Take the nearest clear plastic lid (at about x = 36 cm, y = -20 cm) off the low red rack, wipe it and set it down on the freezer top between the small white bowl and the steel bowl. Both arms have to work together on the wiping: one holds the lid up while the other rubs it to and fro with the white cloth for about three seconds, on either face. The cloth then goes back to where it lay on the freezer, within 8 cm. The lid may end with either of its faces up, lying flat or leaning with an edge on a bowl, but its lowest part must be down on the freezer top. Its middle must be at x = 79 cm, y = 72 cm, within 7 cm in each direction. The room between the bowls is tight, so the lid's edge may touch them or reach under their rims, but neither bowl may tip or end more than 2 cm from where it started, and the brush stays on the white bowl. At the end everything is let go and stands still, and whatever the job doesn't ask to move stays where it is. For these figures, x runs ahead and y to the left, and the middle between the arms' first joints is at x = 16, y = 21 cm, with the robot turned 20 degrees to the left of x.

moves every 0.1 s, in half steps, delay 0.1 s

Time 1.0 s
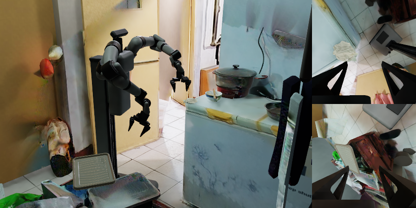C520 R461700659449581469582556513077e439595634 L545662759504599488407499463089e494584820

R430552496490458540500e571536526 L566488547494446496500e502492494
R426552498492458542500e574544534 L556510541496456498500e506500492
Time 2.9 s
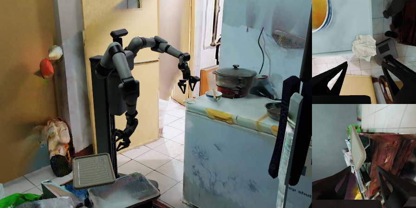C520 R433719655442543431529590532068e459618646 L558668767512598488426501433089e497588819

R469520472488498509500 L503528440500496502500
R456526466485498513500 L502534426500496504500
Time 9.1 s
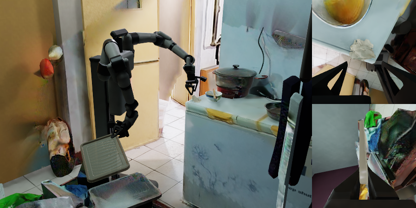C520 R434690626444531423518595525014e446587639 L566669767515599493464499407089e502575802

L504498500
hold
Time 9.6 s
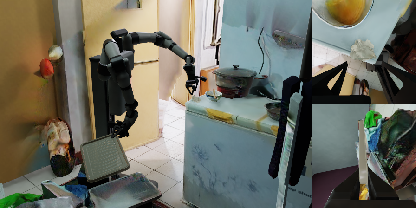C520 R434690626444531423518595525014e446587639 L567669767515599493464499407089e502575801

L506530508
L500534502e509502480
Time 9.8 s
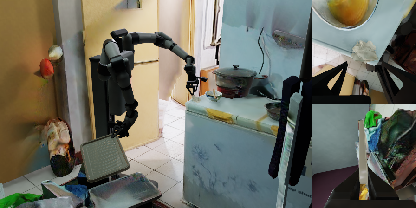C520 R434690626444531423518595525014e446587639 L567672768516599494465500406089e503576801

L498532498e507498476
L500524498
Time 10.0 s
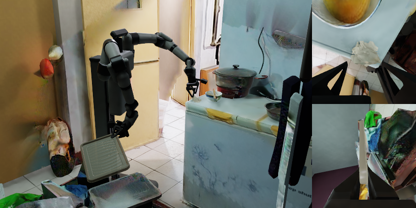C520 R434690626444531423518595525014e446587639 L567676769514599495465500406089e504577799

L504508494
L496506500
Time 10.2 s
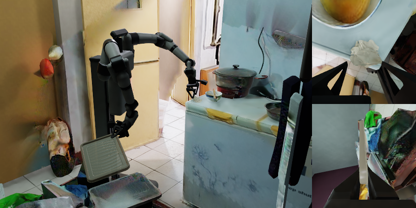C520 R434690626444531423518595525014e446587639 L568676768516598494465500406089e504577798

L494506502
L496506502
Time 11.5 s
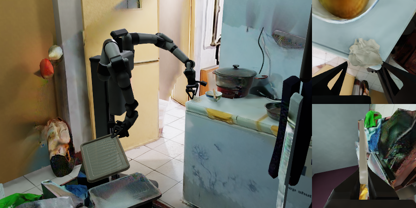C520 R434690626444531423518595525014e446587639 L567678769514599494465500406089e504578798

L506490494
L506492496
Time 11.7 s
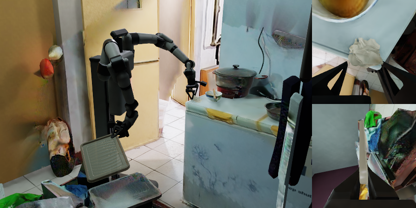C520 R434690626444531423518595525014e446587639 L567678769514599494465500406089e504577798

R518496493500496500490 L506492498
R535490486498490500490 L504494496
R568480471496482500490 L502498494500500498483
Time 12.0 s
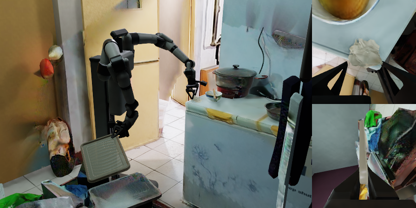C520 R437689625445530422517595525014e447586640 L567677768515599494465500406089e504577798

R590476464496476500490 L502500490500500498483
R608472457496474500490 L502500492500500500492e503490482
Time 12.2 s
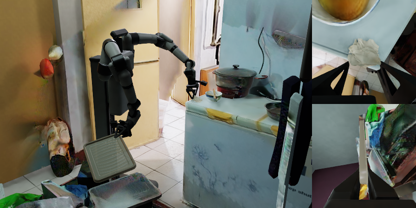C520 R444687621451529418515596525014e449584641 L568677768516599494465500406079e505577797

R612470456496472500490 L498502496500500500494e501490480
R612472456496470500490 L500484498500500500483
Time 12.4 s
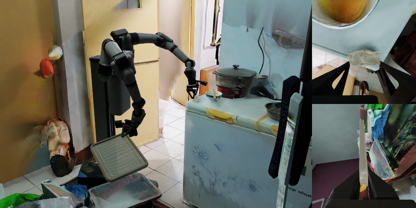C520 R455683617458527413512596524014e452583643 L568676767516599494465500406078e504576796

R614472458498470500490 L500468500500498500483
R618474472498466500490 L498440500500500502462
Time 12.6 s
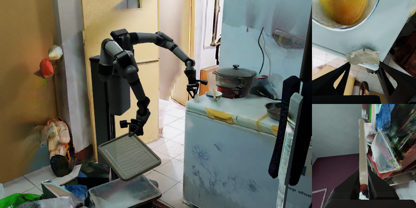C520 R466681612467525409508597524014e454581645 L569673766517598494465500406064e504574796

R621474482496462498490 L496422500500500502472
R620480508496456500490 L501408484498504500463
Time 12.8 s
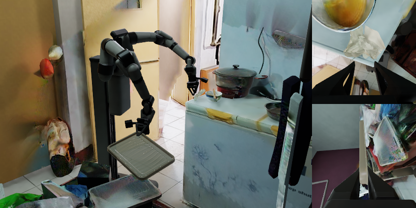C520 R477678609479524405506597523014e457580647 L567667766515599494464499407033e502571796

R619482526496452500490e525500519 L505406472498510498480
R613488554496448498490e525502517 L503424438496522498477e490462469
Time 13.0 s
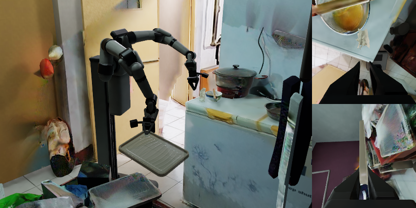C520 R490675611495521402502598521014e460580649 L568657764515599493462499407011e500567795

R601494569496448498490 L502442412494530500489e500470454
R592498581496446502490 L506464388496536500500
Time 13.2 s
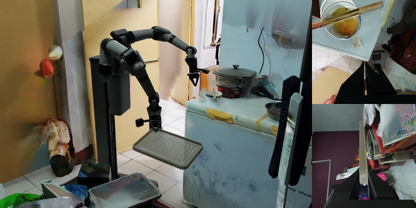C520 R500675617512520403500598520014e463580651 L568651755514598489453497412000e500564792

R596492579494446500490 L508480384496538498500
R596492579494446500490 L504492382494540500500
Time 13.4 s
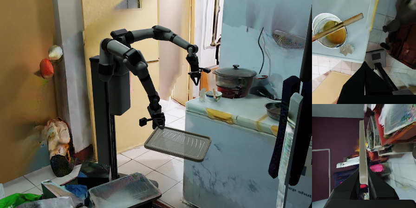C520 R510673624530517406497599517014e466580654 L570648743514598485442496419000e502563786

R590496583496446502490e519506517 L502496384494540502500
R576494588496446502490e510504508 L502500386496538502500
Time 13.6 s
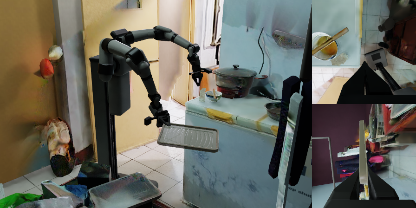C520 R520672632548514413494599513014e468580656 L570646731512597480430494428000e504564780

R562494591498448500490 L502502386496538502500
R537496596500448502490 L500500384494538502500
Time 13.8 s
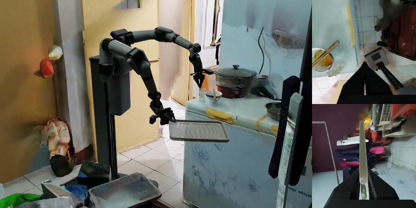C520 R526671640562512423493599510014e469580658 L571645720510597477421493439000e506565774

R531490606500446500490 L502500384494538502500
R520484611500446498490e494492496 L502500382496538500500
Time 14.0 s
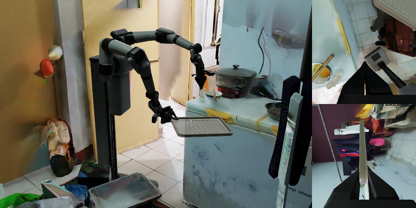C520 R529670650576512436491599508014e469579659 L571644709506596474414492450000e507567766

R512482613500448498490e489496489 L500500380494540500500
R503486600500454500490 L498514390494536502500
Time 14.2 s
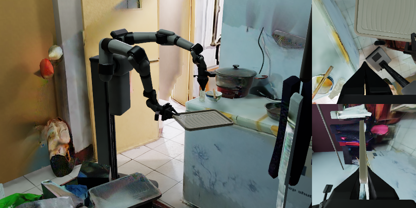C520 R532667662587510452492600506014e469578659 L572643697503596472408492462000e507569757

R501490592500456502490 L499530406496530502500
R504490574498464502490e494498494 L497546450498516502500e510540460
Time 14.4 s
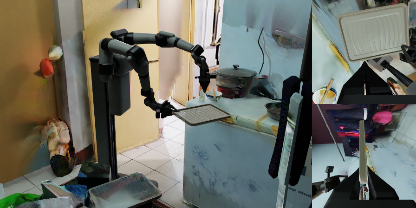C520 R531667670593510465491600503014e469577659 L573645687500595470404492472000e507572750

R505492564500472500490e491506486 L493552480500506502500e514534493
R499500528502488502490 L498536502
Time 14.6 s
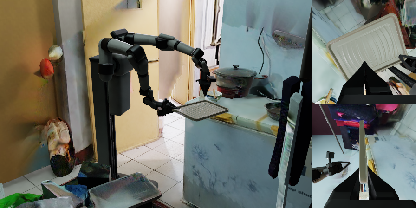C520 R533664678597507476493600502014e468577659 L571649682498595468403490477000e508575747

R490510503 L505518512
R494506502 L506504508
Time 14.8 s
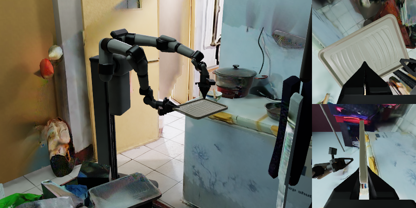C520 R533665678597509476491600502014e468577658 L571651683498595469403490476000e509576747

R496504506 L506502508
R496506506 L506502508
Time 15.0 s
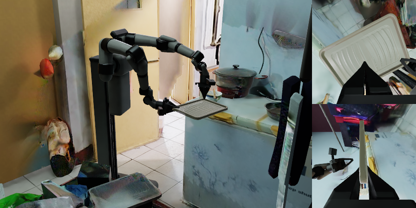C520 R533665678597509476491600502014e468577658 L571651683498595469403490476000e509576748

R494506506 L506502508
R496504504 L504502506
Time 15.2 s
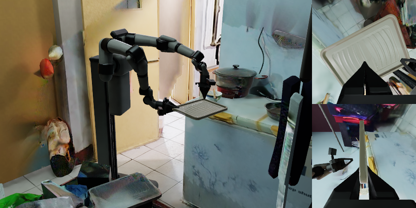C520 R532665678597510476491600503014e468577658 L572651684498595469403490476000e509576748

hold
hold
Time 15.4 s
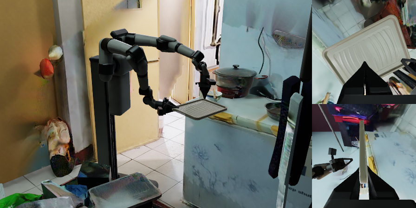C520 R532665678597510477490599503014e468577658 L572651684498595469404490476000e509576748

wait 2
L501500518500494500514
L502500534498488498510
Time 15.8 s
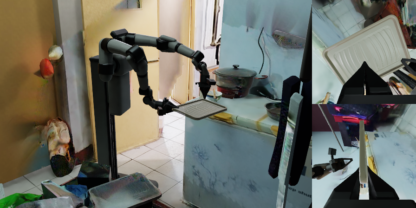C520 R532665678597510477490599503014e468577658 L572651685499595470404491475001e509576750

L505500568498476498530
L509498595500468494521
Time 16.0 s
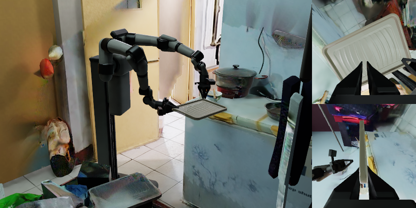C520 R532665678597510477490599503014e468577658 L571652689502595468405491469019e510575756

L512498615500460494538
L512498623498458494527
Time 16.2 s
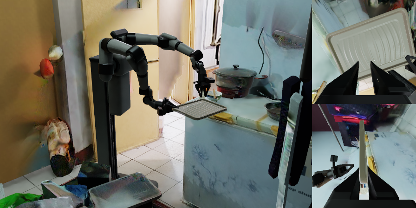C520 R532665678597510477490599503014e468577658 L572652700508595469410494456041e511573765

L510502625498458494535
L510502623498460492522
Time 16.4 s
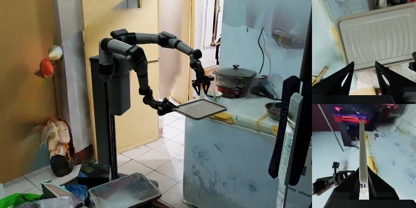C520 R532665678597510477490599503014e468577658 L572652712514595471417495444064e510572775

L508504617496462492523
L508506617496462492512e472494585
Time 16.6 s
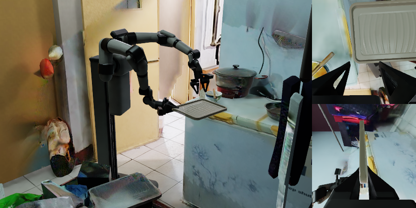C520 R532665678597510477490599503014e468577658 L573653723521594472425497434080e507571784

L508512619498462494510
L504518616496462496505
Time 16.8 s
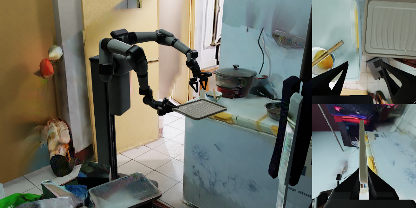C520 R532665678597510477490599503014e468577658 L574653734528593475434499425087e504570791

L500528616498464496500
L500528616498466496500
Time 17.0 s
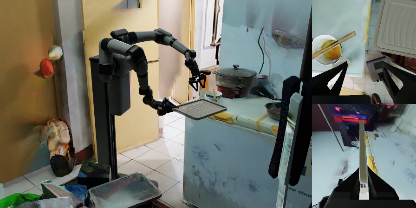C520 R532665678597510477490599503014e468577658 L574655746532592478444500417089e501570798

L503526606496468496500
L501528598496470496500e473492527
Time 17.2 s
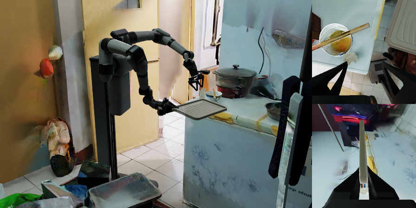C520 R532665678597510477490599503014e468577658 L575657756536591481453500412089e498570802

L499532564498482498500e486494507
L506526536500492498500
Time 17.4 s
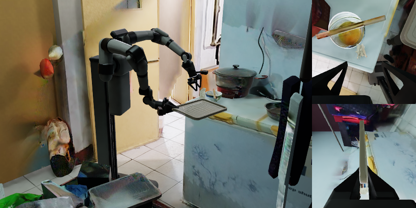C520 R532665678597510477490599503014e468577658 L573663766537592485461501408089e497570804

L516502503
L506504500
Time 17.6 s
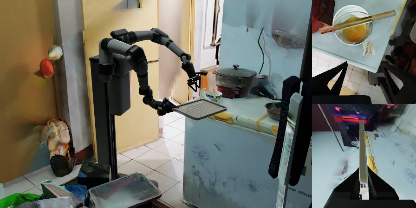C520 R532665678597510477490599503014e468577658 L574662767539591485462501408089e496570804

L502504498
L502504498
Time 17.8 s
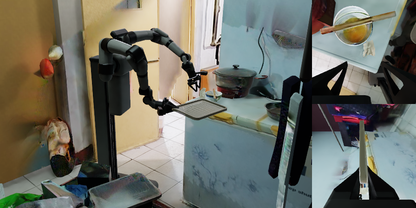C520 R532665678597510477490599503014e468577658 L574662766539591484462500408089e496570804

L502504498
L502504498
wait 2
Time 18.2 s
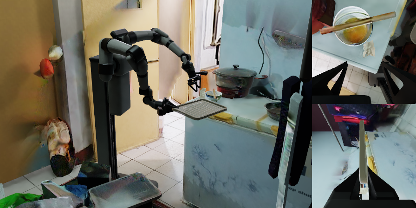C520 R532665678597510477490599503014e468577658 L575663766539591484462500408089e496570804

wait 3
L500504500496500494500
L500508498493502486500
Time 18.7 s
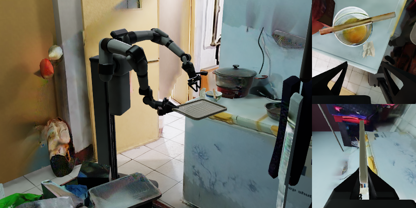C520 R532665678597510477490599503014e468577658 L576662766541589483462500408089e496570804

L492518496489504477500
L490524501485502471500
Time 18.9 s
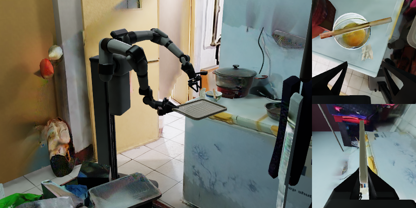C520 R532665678597510477490599503014e468577658 L576663764548585479460500408089e495571806

L488528501484502465495
L490528501484502461495e493520516
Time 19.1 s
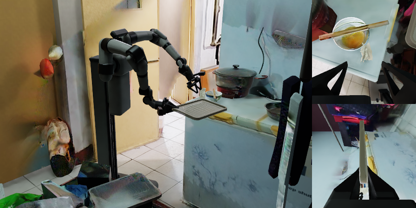C520 R532665678597510477490599503014e468577658 L576666764559576472459499409088e494572809

L488530501482500461494e503528510
L492528498482502461500
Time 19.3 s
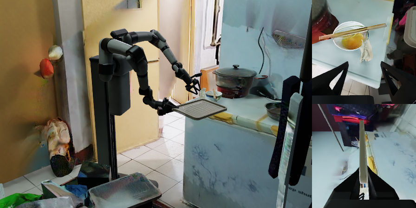C520 R532665678597510477490599503014e468577658 L576669765569565468459500409083e494575810

L490524492482502463500
L486532499486502469500
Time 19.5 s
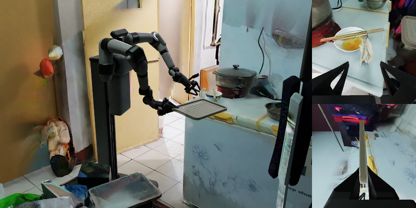C520 R532665678597510477490599503014e468577658 L576669763578551463457499410082e496579810

L488530501491500478500
L494520502493500482500
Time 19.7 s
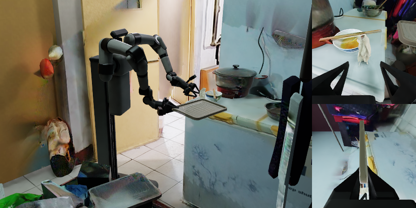C520 R532665678597510477490599503014e468577658 L575672763582542460457499410082e498584810

L498510500497500490500
L498508504
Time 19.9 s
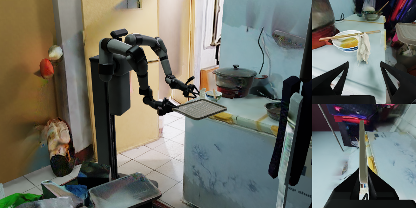C520 R532665678597510477490599503014e468577658 L574673763583538459456499410082e499586810

hold
hold
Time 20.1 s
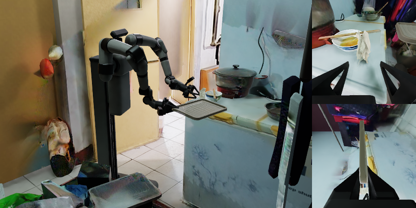C520 R532665678597510477490599503014e468577658 L574673763583538459456499410082e499587810

hold
L510504499500498500492
L520510493500498500492
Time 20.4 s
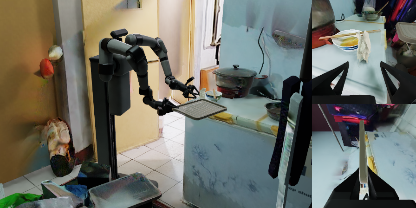C520 R532665678597510477490599503014e468577658 L575674763583538459456500410078e500587809

L531514486500500500491
L535516482
